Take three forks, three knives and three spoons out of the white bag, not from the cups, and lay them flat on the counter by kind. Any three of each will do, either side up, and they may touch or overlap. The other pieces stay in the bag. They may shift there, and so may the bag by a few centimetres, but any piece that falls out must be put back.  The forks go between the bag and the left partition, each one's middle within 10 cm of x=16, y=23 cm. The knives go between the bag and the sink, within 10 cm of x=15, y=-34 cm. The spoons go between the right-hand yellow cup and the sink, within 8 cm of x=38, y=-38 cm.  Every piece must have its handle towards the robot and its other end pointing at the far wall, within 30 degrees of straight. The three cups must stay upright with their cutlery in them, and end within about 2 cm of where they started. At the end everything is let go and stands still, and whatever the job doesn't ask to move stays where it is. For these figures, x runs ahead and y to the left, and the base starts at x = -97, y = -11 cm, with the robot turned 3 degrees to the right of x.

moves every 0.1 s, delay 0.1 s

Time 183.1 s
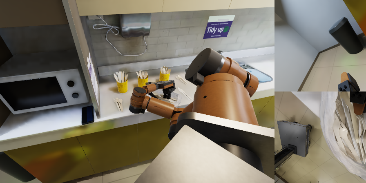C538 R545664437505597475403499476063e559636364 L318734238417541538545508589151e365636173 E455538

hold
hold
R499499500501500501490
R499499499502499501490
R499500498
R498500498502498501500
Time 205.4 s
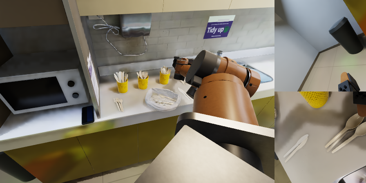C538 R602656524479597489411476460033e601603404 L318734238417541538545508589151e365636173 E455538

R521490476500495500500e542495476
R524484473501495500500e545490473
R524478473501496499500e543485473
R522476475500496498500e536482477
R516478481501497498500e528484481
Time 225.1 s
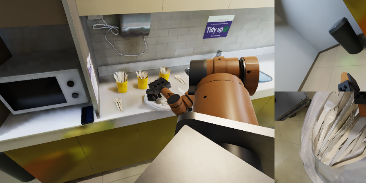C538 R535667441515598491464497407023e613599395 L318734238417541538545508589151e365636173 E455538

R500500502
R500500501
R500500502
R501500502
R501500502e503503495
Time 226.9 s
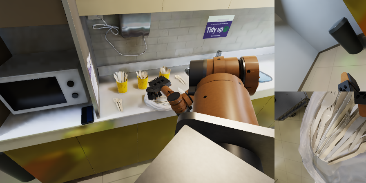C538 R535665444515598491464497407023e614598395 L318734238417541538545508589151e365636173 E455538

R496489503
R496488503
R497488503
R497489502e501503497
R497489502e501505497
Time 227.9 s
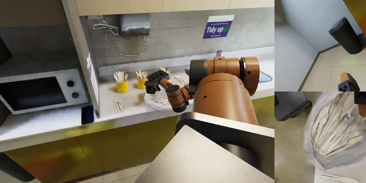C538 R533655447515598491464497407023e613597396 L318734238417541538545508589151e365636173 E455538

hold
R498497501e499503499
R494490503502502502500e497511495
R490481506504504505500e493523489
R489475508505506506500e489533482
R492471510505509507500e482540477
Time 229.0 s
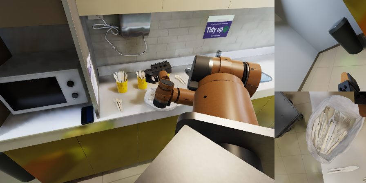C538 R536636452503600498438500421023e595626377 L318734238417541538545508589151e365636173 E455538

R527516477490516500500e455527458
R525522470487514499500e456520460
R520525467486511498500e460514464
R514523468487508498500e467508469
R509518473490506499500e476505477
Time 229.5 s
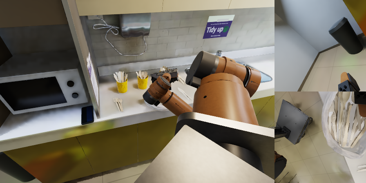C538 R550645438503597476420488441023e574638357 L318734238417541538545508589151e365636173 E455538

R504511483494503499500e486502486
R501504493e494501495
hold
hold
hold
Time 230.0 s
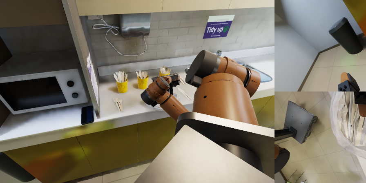C538 R551649432504595469418485445023e568639351 L318734238417541538545508589151e365636173 E455538

hold
R501504500500502501531
R503508500499504502531
R502511500499502501510e516499507
R500511500e523498509
R502510500
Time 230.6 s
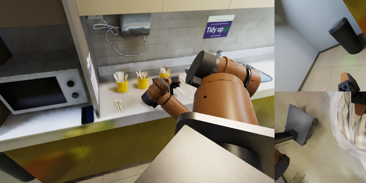C538 R552653432500595468416482448054e571639352 L318734238417541538545508589151e365636173 E455538

R501511500
R501512500
R501511500e517497506
R501507499e517496511
R502505501
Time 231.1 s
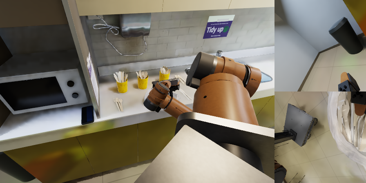C538 R552658432500595468416482448054e578638353 L318734238417541538545508589151e365636173 E455538

R500507500
R500507500
R500507500e511497506
R501506500e512496508
R502504500
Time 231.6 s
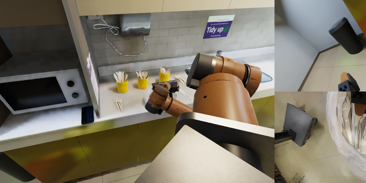C538 R552662432500595468416483448054e582637354 L318734238417541538545508589151e365636173 E455538

R500503500
R500503500
R500504500e507497506
R500503500e508497507
R501501500
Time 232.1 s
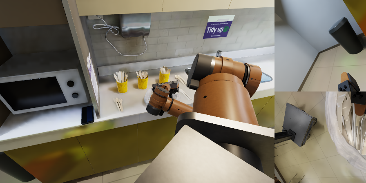C538 R552664432500595468416483448053e585637356 L318734238417541538545508589151e365636173 E455538

R500502500
R499501499
R498500498500501500500
R498500498500502500500
R498500498e499499507
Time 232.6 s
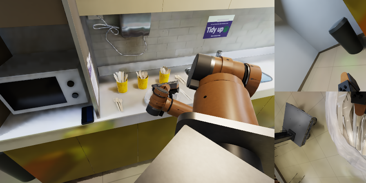C538 R552664432501595468416483449053e585636356 L318734238417541538545508589151e365636173 E455538

R498500498500501500500e501498508
R499500499500501499500
R498500499
R498500499500502500494
R498500499500502499494
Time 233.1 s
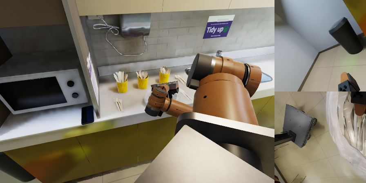C538 R551664431500595468415484451051e584636358 L318734238417541538545508589151e365636173 E455538

R497500499500502499500
R497500499
R498500499500501499500e497499507
R498500498500502498500e497499508
hold
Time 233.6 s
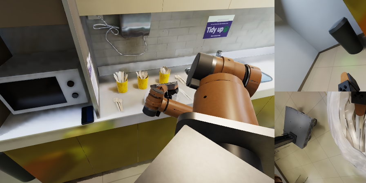C538 R550665430501595468413485454048e581636360 L318734238417541538545508589151e365636173 E455538

hold
hold
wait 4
R500498500498500501500
R500497500496499501500
R498498501
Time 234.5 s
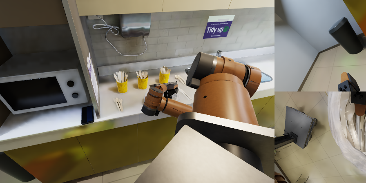C538 R549664430501594466412484454048e580636361 L318734238417541538545508589151e365636173 E455538

R496499501
R497499500
R497500500
R497500500
R498500500501500499500
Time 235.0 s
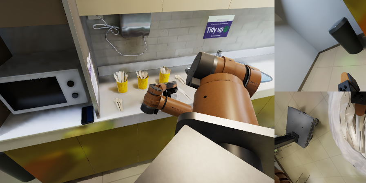C538 R548664430501594465413483454048e579636363 L318734238417541538545508589151e365636173 E455538

R498500500
hold
R498499500499500501500
R497499500
R497500500
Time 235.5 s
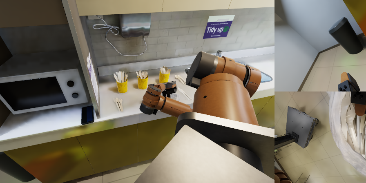C538 R547663430501594465413484454048e578636363 L318734238417541538545508589151e365636173 E455538

R498500500499499500500
R498499500
R498499500
R498500500499500501500
hold
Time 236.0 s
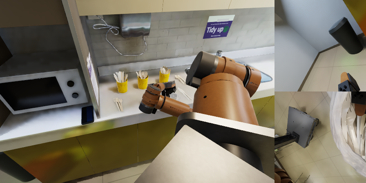C538 R546663430501593464413483454048e577636363 L318734238417541538545508589151e365636173 E455538

hold
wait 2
R500498500
R500496500
R499498502499498501488
R499500503498496501488
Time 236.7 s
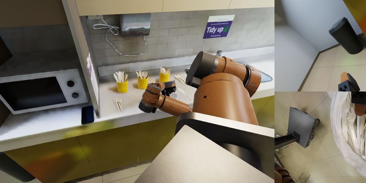C538 R545663430500593463414482453042e576636364 L318734238417541538545508589151e365636173 E455538

R501500502498496501500
R500500502498496502500
R500501502498496502500
R500501503499497501500
hold
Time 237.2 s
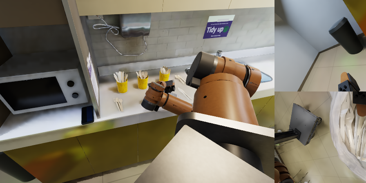C538 R545663432501591459418478447036e579636364 L318734238417541538545508589151e365636173 E455538

R500500501499498501500
R500501501498496502500
R501501502498496502500
R501500503498497501500
R500500503498497501500
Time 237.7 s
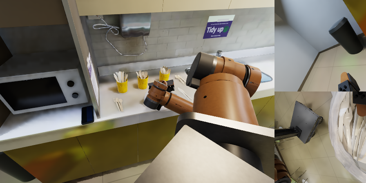C538 R545663433501590457422474444036e582635365 L318734238417541538545508589151e365636173 E455538

R500501502499496502500
R500501502499497502500
hold
hold
hold
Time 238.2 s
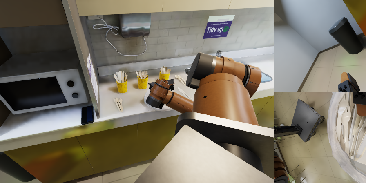C538 R545664433501589455425471441036e584635365 L318734238417541538545508589151e365636173 E455538

hold
R501500502
R501501504
R501501504
R500501504
R500501502
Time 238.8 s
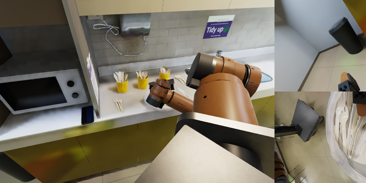C538 R545664435501589455425471441036e585635365 L318734238417541538545508589151e365636173 E455538

R500501501
R500502501
R501503501
R501503500
R500502499
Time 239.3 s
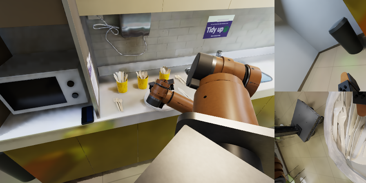C538 R545665436501590456425471441036e585635366 L318734238417541538545508589151e365636173 E455538

R500501498
R500500498
R499500498
R499500497
hold
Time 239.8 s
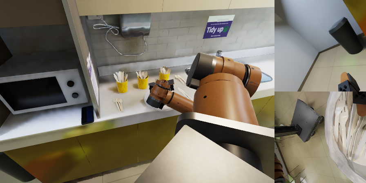C538 R545665435501589455425471441036e585635365 L318734238417541538545508589151e365636173 E455538

hold
R500500498e497502494
R500500497e496502494
R499501497
R499500498
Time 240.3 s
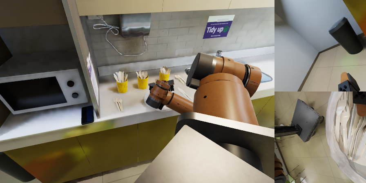C538 R545665434501589455425471441036e584635363 L318734238417541538545508589151e365636173 E455538

hold
hold
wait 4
R500499499
R500498499
R499497499
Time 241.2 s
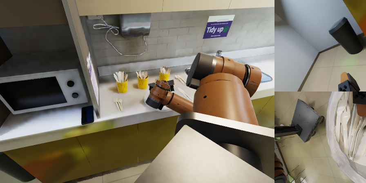C538 R545665433501589455425471441036e584635363 L318734238417541538545508589151e365636173 E455538

R499497499
R500497499
R500498500
hold
hold
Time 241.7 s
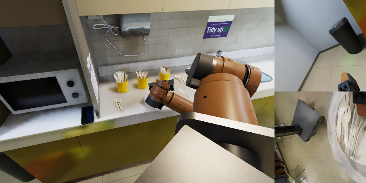C538 R545664433501589455425471441036e583635363 L318734238417541538545508589151e365636173 E455538

hold
R500501502
R500501504
R500501504
R499501503501499500500
R499501502
R501502501
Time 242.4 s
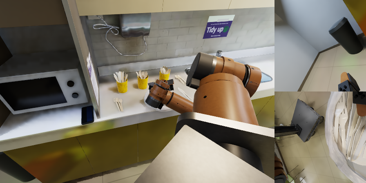C538 R544664434501590456425472440036e584635364 L318734238417541538545508589151e365636173 E455538

R501502501
R500502500
R500501499
R500500498
R499500497
